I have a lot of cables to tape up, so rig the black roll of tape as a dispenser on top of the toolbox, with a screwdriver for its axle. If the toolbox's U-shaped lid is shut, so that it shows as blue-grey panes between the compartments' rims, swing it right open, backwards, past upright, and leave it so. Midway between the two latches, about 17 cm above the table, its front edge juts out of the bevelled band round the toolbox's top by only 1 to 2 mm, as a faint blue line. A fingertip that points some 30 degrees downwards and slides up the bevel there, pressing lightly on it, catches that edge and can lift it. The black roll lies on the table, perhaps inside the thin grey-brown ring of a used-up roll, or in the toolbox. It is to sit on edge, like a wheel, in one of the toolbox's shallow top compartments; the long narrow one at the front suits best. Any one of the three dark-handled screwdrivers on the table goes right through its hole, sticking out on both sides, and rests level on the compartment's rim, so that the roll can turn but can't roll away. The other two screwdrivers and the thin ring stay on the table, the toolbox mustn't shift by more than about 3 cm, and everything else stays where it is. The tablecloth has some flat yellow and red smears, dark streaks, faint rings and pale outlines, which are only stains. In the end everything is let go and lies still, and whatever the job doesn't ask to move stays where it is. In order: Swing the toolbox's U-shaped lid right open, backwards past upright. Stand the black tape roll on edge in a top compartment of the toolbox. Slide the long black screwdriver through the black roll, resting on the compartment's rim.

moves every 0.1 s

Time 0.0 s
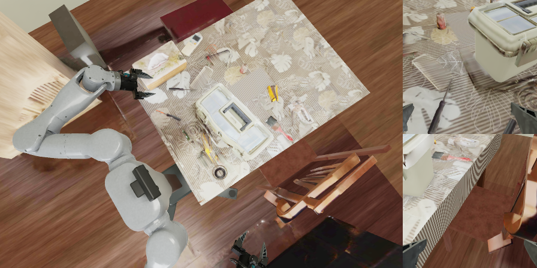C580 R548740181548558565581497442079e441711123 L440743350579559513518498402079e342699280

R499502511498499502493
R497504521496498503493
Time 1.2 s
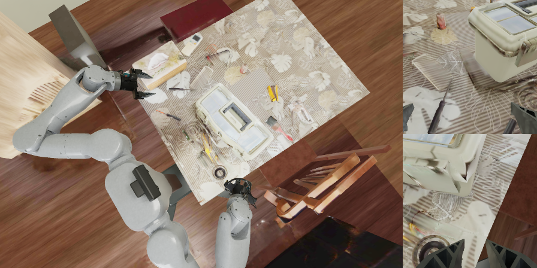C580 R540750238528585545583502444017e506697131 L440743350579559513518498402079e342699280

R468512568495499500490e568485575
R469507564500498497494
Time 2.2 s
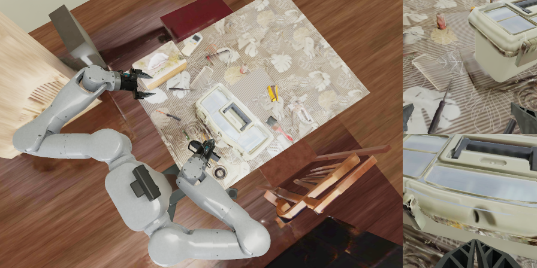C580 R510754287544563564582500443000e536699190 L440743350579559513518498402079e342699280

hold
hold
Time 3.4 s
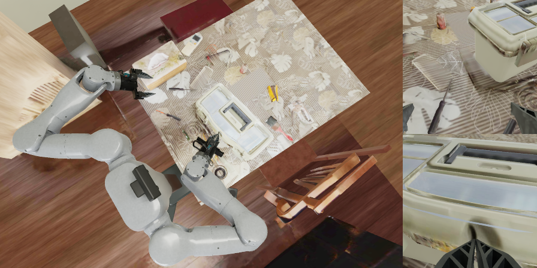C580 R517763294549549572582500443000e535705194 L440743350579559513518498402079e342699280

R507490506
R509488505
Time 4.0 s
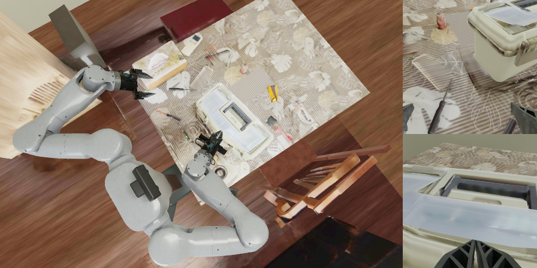C580 R521752297554541574581500441000e536702194 L440743350579559513518498402079e342699280

R513461514505503497500
R518456518504503497500
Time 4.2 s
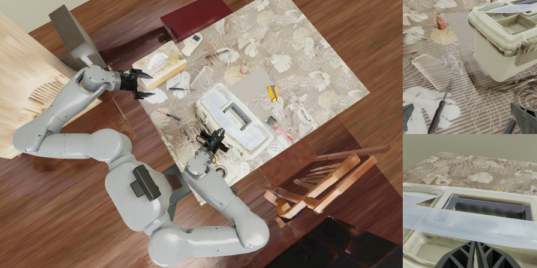C580 R523747299556539573580500440000e536700194 L440743350579559513518498402079e342699280

R526453524504503497500
R529457527503502498500
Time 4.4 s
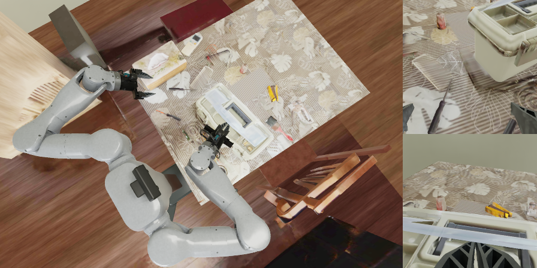C580 R529737305558536573578500438000e536695195 L440743350579559513518498402079e342699280

R535463530502502498500
R538469532501502499500
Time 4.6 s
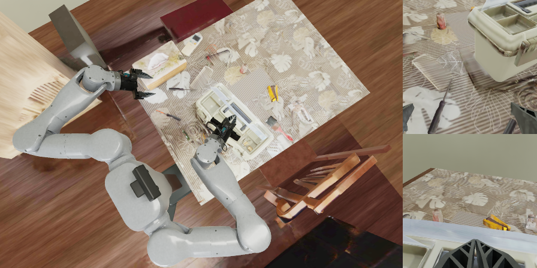C580 R536730311559535573578500437000e535692196 L440743350579559513518498402079e342699280

R540480534
R541487536
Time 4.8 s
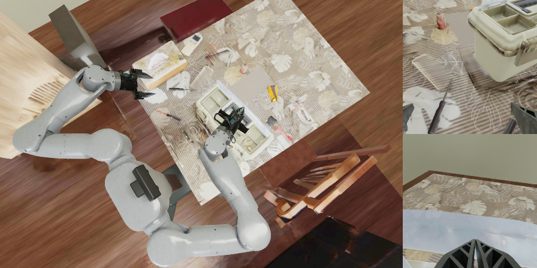C580 R545727318559535573578500437000e535691199 L440743350579559513518498402079e342699280

R537499531
R532504527
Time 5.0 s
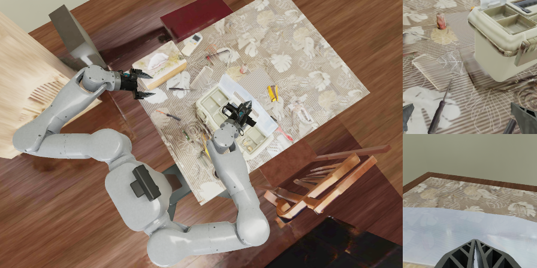C580 R552726324559534573577501437000e534691202 L440743350579559513518498402079e342699280

R523508521
R517508515
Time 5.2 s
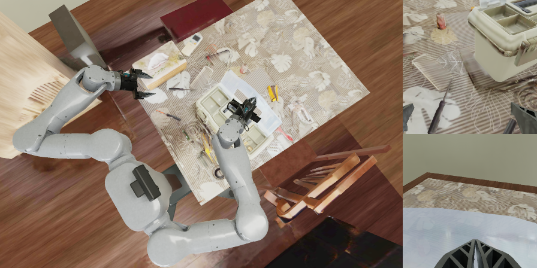C580 R557727328560534573577501436000e534692205 L440743350579559513518498402079e342699280

R507505507
R502503502
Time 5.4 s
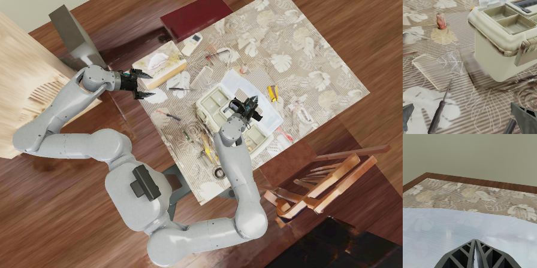C580 R558728329560534572577500436000e534693206 L440743350579559513518498402079e342699280

R499502500
hold
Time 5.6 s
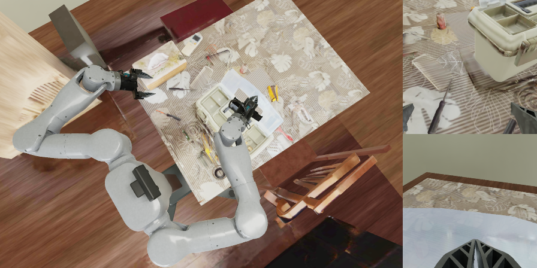C580 R558728329560534572577500436000e534693206 L440743350579559513518498402079e342699280

hold
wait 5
R496500496 L502503501504505500500
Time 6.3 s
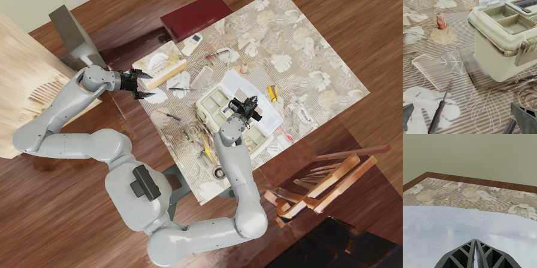C580 R558728329560535572577500436000e534693206 L440743350580559513517500401079e342699280

R492500492 L503505502508509501500
R482500484 L506511504514517502491
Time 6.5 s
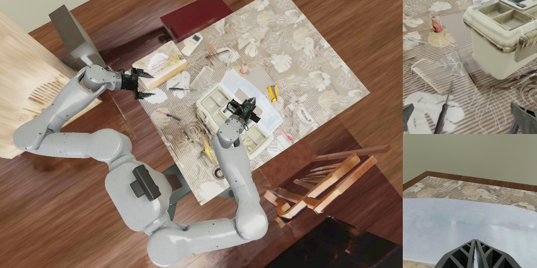C580 R555729326560535572577500436000e534693204 L441744350580559511507508401077e342699283

R475500476 L508514505519524503491
R474505471497493498514 L509517505520526503489
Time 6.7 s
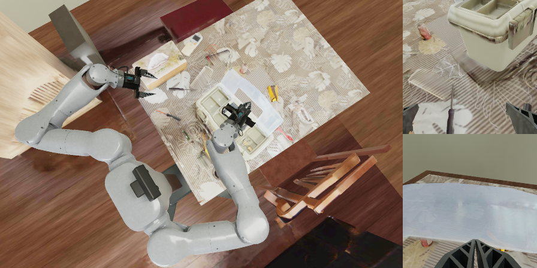C580 R551729323560535572577500436000e535693202 L443746351581559506493520402071e343699287

R478510469495488496507 L509516506521526503493
R488516464492485496509 L509516506521526503490
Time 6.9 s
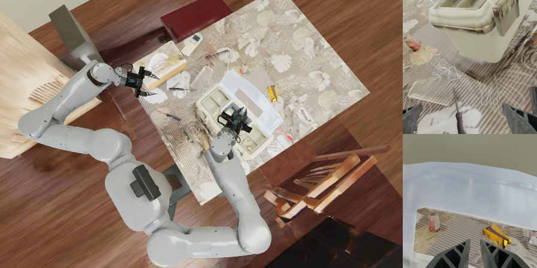C580 R544733316551537578585494447008e535692193 L445750352580560499470539413063e345699294

R491520463490481496505 L510516506521526503493
R496519461490480495512 L509516506520526504491
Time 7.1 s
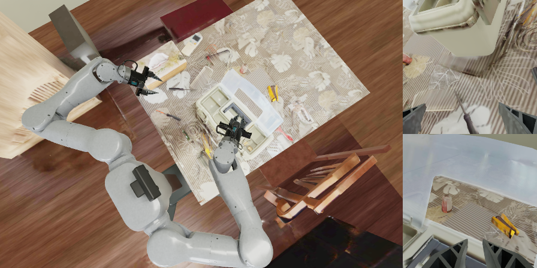C580 R541736310542541581590489459012e535691185 L446753353578562495457548424059e346700298

R497519461490480496509 L509515507520527504494
R497516459490482496510 L509515508521527503494
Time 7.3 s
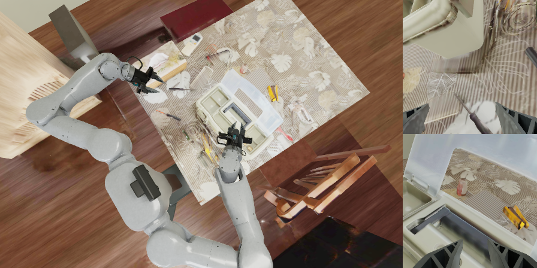C580 R538742301527548583596482479021e533689173 L448757355574566488438559448053e349701305

R496514458491482496506 L509515508521526503500
R494511458491482497507 L509515507521526503494
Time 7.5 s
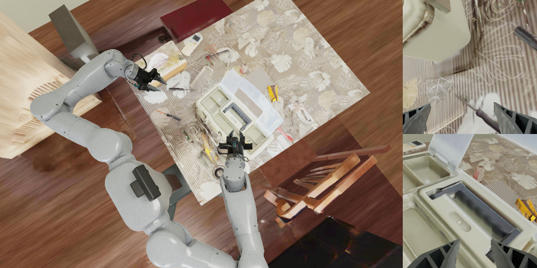C580 R535746292515554583598479496026e530688164 L450761356570570485429564472050e352701310

R495509457491483497505 L510515507521527503500
R494506458493483497507 L509515507520527503494
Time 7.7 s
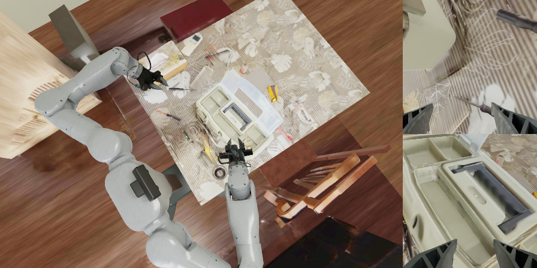C580 R533748286507558581597478507029e528688159 L451763357566573483425565491047e354702313

R493506457493483498505 L509514507520526503500
R494508458492483498507 L509514508520526503495
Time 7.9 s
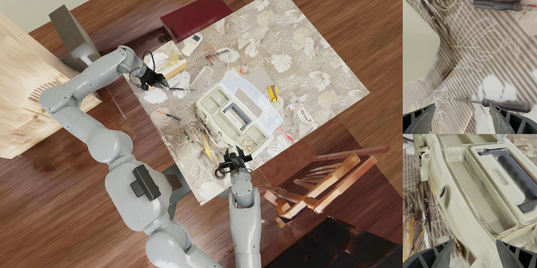C580 R529751275494564576594477527035e524688151 L452767359559579482425562523043e358703318

R496509460493484497505 L510513507519527503500
R498514464494485497505 L510512508519528503495
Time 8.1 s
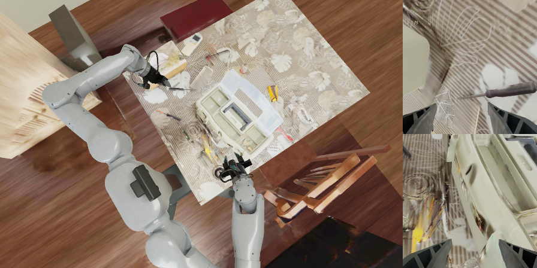C580 R527754266486569571589477540038e521689147 L455769362555582483431556546040e361701322

R498518466495485498500 L505517505519529506500
R500523469495486498500 L504518505518529507500
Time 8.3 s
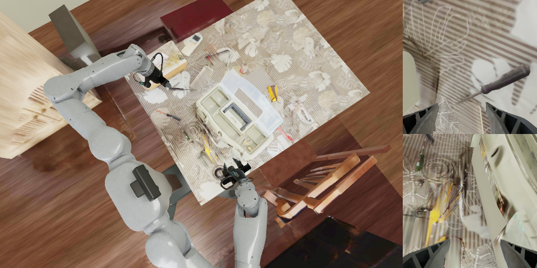C580 R526758259479572566583478551040e520689145 L456773363548586485441545568038e365697326

R502527471496486497500 L507515506517529507500
R502533473496486497500 L508514508517529507500
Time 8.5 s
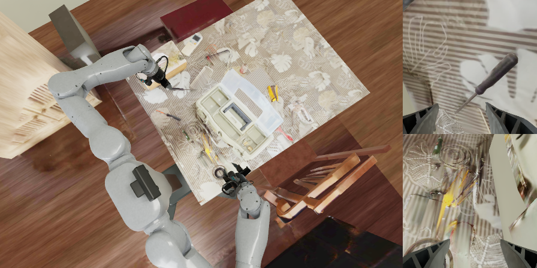C580 R526764253473574562576477560040e520690145 L457776365540591487456532584038e369697329

R503538474496488497500 L508513508516529506500
R503539476497488497500e505508505 L508512508516528506500
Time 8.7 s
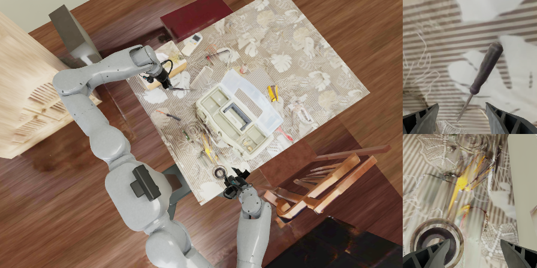C580 R527770250471576558571477566040e520691145 L458778366535593489470522593038e371697331

R502538477497487498500 L508512508517528506500
R502529483497491499500 L507509505513523505500
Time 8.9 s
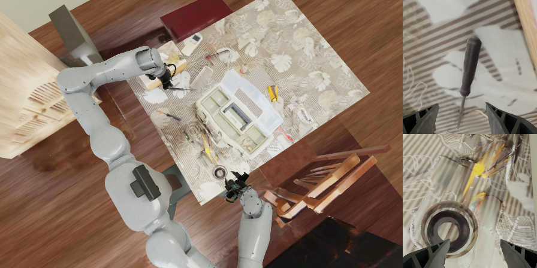C580 R527779244466578553563477574040e521692147 L459781369528596497493506600038e375697333

R501520489497495499500 L505507502508517504500
R500509495 L504504501504508502500
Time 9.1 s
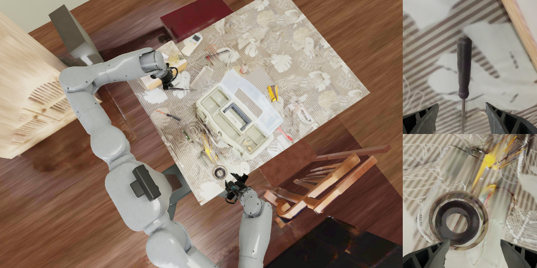C580 R527782242465579551561478576040e522693148 L460782369526597499503501600038e376698334

R500502499 L502501500
hold
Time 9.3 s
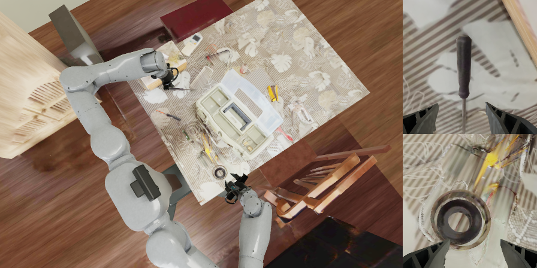C580 R527782242465579550561478576040e522693148 L460782369526597499504500600038e377698334

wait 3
R498504506502500499500 L501503500
R495509510504500498500 L501506500
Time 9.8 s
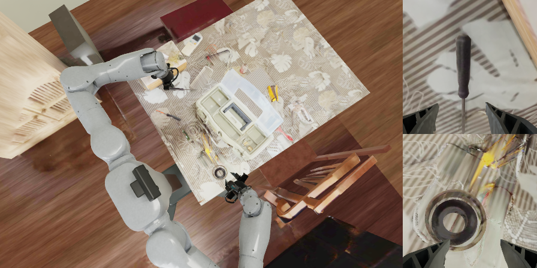C580 R527783244467578552561475576040e523693149 L461783370526597499504500600038e377698335

R487519516506499496500 L503513499
R481526522507499495500 L504519499
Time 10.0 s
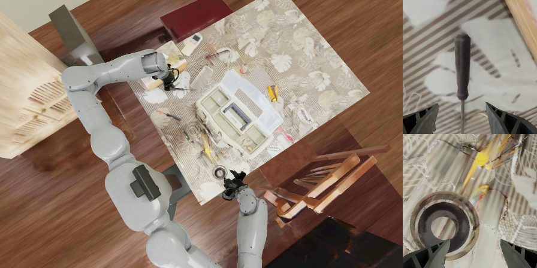C580 R526787248471577557559468574040e524694150 L462786370526597499504500600038e378698335

R482527513504499498500 L505523498500501500500
R488525503 L505525499
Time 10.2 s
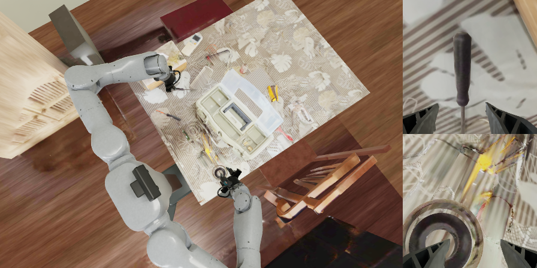C580 R523792251471576559558465573040e526696153 L463790369526596499504499600038e380699336

R494520498 L504524499
R495516497 L503521499
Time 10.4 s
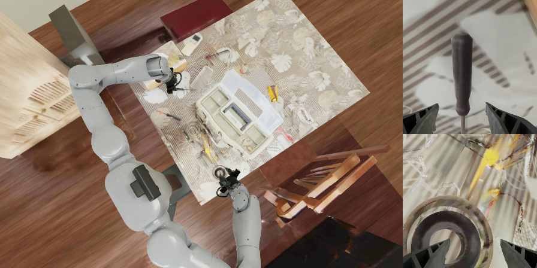C580 R522795250471576558558466573040e527697154 L464794369526596499504500600038e382700337

R493510494 L502517499
R490506492498499501500 L501514499
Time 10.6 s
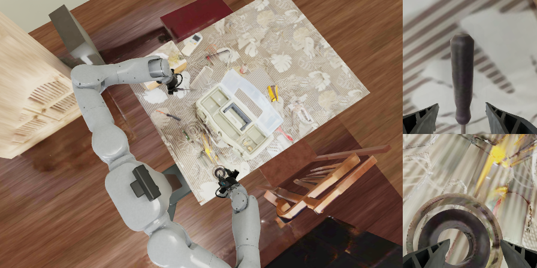C580 R520797249471576558558466574040e527698155 L464798369526596499504500600038e383701338

R493506495493500506500 L500511500
R497508498487500509500 L500511500
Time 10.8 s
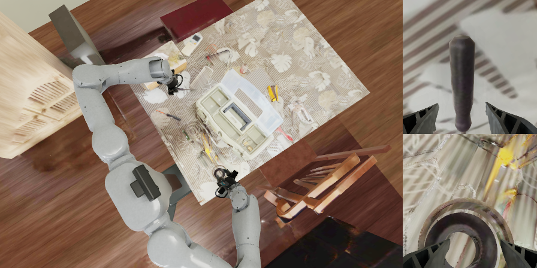C580 R519798248466577553560474575040e528697157 L465800369526597499504500600038e384701338

R503508502490499506492 L500508500
R505507505495499503492 L500506499
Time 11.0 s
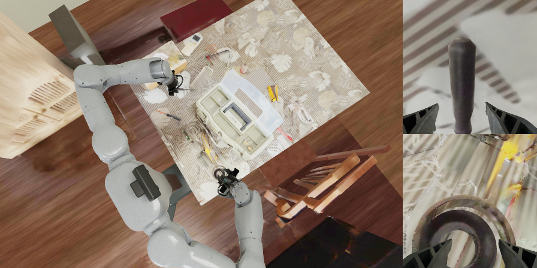C580 R520800249463579548561481577035e530697161 L465801369526597499504500600038e385702339

R505504506499500500485 L500503500
R504501506502500497489
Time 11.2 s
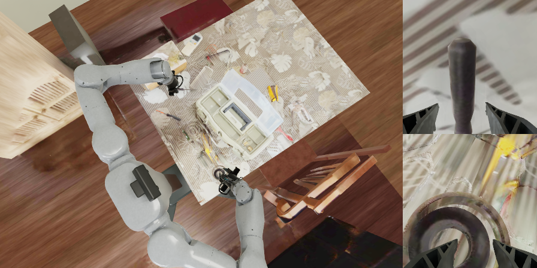C580 R521800250464579549561481577026e531698163 L465801369526597499504500600038e385702339

R502500503502500498472 L500501500500500499462
R499500501501500500477 L500501500500500499462
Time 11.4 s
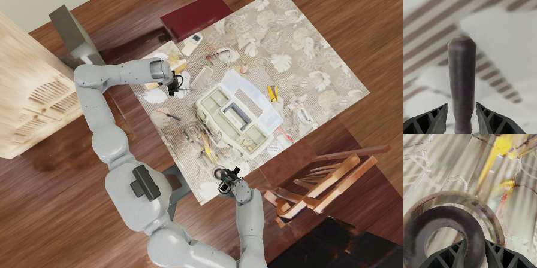C580 R521800251464579549560479577014e530698163 L465801369527596499505500600019e385702339

R499500500500500500487 L498501500500500500477
R499500500500500500487 L499500500500500500486
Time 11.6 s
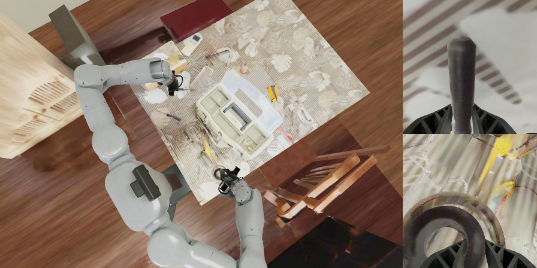C580 R521800251464579550560479577014e530698163 L465801369527596499505500600014e385702338

R500500500500500500487 L499500500500500500486
L499500500500500500486
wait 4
R500495500 L500495499
R500490500 L500489499
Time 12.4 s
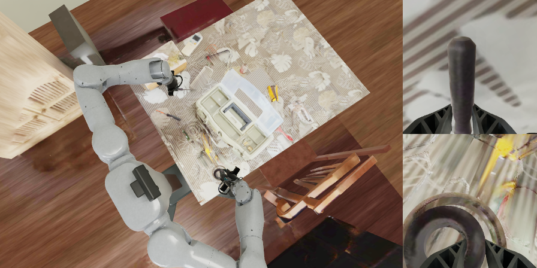C580 R521799250464579549560480577014e530697162 L464801369526597499504500600014e384701338

R501480501 L504476499500502499490
R501472501 L508465499500503498490
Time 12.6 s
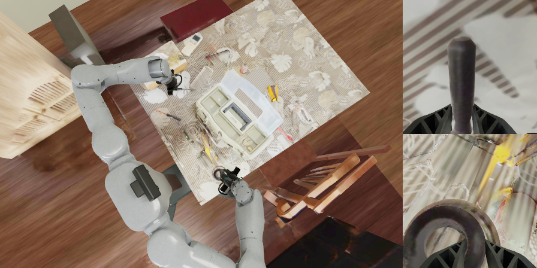C580 R521797250464580549560480577014e530696161 L464798368525597498506500600014e383701338

R501464511503497492490 L520456493502510492490
R500460519504493484490 L530452486504517488490
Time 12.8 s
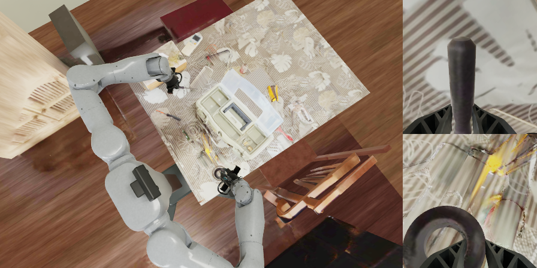C580 R521789252469582548556475579014e528693158 L468787366531595497516498599014e380699336

R497455529506488477490 L528453480503507488490
R496453534507486472490 L524456478502496490490
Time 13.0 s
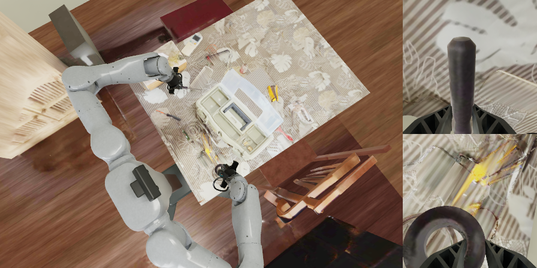C580 R521783256477584549547466581014e528690158 L472780363537593497519496598014e378698335

R493452537508485471490 L516461474500483492490
R492453537507484471490 L512462471498473493490
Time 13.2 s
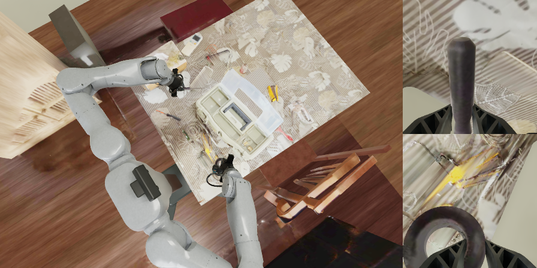C580 R521771265494586551526452584014e529684162 L476771357543590503500496600014e374697333

R493454536506483471490 L508465469497471494490
R493455537506482470490 L509464468497469494490
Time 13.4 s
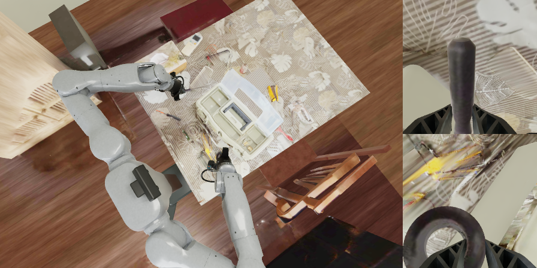C580 R520764271503584554510446584014e529680165 L477766353545589508486498599014e372697331

R493457537506483470490 L507465463497468496490
R493459536506483471490e498473533 L505464456496466498490
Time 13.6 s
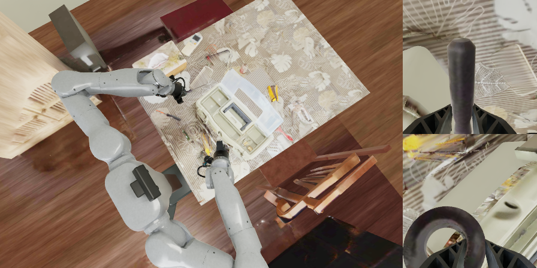C580 R520753280517579559482443581014e529672173 L480760347547587516465502594014e372697331

R496468538507484471490e497478536 L501470444493470504490
R499477541508485471490 L497477433491474510490e540499525
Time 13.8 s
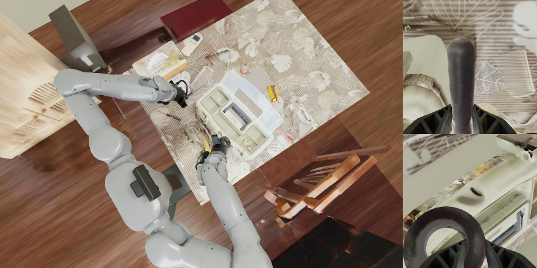C580 R520748286525573564467444576014e529669178 L481756342545587520452505588014e373697332

R500490543508485471490 L494485424489483515490e554498530
R504498545509486471490 L495491420488491517490e563495529
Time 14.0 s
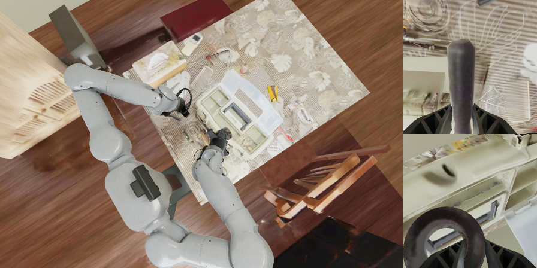C580 R522744298534559574443451566014e528665190 L478753324530594517437506577014e386697339

R503504534507489478490 L501493442491498512490e552494520
R501507524504492485490 L504494464495500507490
